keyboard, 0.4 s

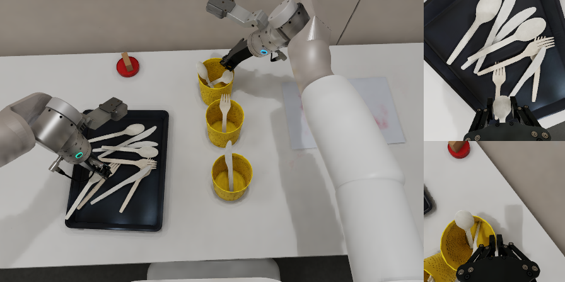R 31 747 522, -47 84 26, 50 2 86, 4. L -266 787 243, 1 100 0, 88 -1 -48, 30. Camera 852, 0 93 38, 100 0 0

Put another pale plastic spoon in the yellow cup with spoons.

R> x4 L> d5 r7 w5 i1 e1 l1 x30
